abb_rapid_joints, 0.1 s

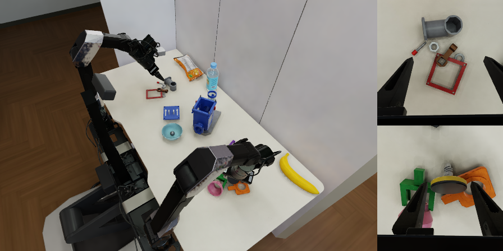R joints -6 117 -88 57 12 -41, 344 -324 37, 11 20 -97, 61 -79 -9, 62. L joints -4 97 -74 37 0 0, 348 310 123, 53 -3 -85, -6 -100 0, 98. Camera -15 -563 831, 34 54 -77, 85 -53 0
T_ROB_R: MoveAbsJ [-6.4,116.9,-88.1,57.1,11.8,-41.0], vmax, fine, tool0;
T_ROB_R: g_MoveTo 62.2;
T_ROB_L: MoveAbsJ [-3.8,97.2,-74.1,36.8,-0.3,-0.3], vmax, fine, tool0;
T_ROB_L: g_MoveTo 97.6;

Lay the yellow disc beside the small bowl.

T_ROB_R: MoveAbsJ [-6.4,117.0,-88.1,57.1,11.8,-40.9], vmax, fine, tool0;
T_ROB_R: g_MoveTo 58.2;
